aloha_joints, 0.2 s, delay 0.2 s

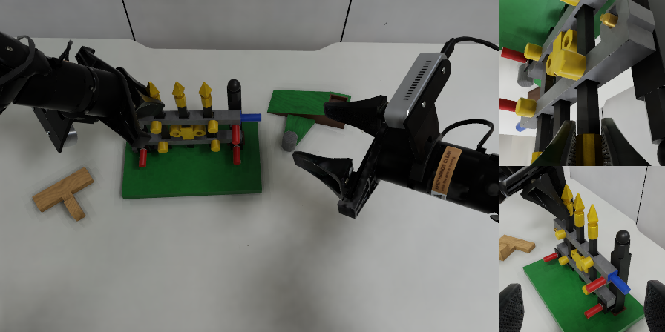R joints 7 83 -31 -73 -53 39, 298 -94 235, 48 83 -29, 87 -50 0, 69. L joints -10 101 -61 -54 34 -94, 392 127 162, 38 -53 -76, 83 56 3, 13. Camera 11 -14 700, 47 0 -89, 1 -100 0
[-0.182, 1.759, -1.067, -0.938, 0.597, -1.646, 0.13, 0.118, 1.457, -0.540, -1.269, -0.922, 0.687, 0.70]

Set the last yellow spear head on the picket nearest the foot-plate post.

[-0.182, 1.762, -1.064, -0.945, 0.595, -1.637, 0.26, 0.203, 1.545, -0.495, -0.987, -0.800, 0.522, 0.62]
